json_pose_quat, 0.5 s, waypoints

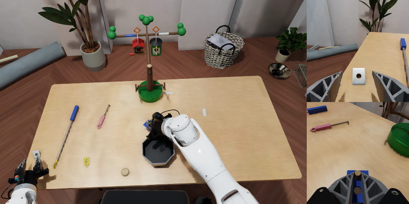R 523 20 61, 50 57 -65, 76 -65 2, 8. L 355 513 43, 91 27 -32, 29 -96 1, 45. Camera 5 -15 974, 57 1 -82, 1 -100 -1
{"right": {"position": [0.523, 0.020, 0.061], "rotation": [0.169, -0.824, -0.381, -0.384], "gripper": 0.008}, "left": {"position": [0.355, 0.513, 0.043], "rotation": [0.081, -0.804, -0.120, -0.577], "gripper": 0.045}}

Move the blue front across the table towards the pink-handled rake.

{"right": {"position": [0.477, 0.155, 0.053], "rotation": [0.266, -0.720, -0.528, -0.363], "gripper": 0.000}}
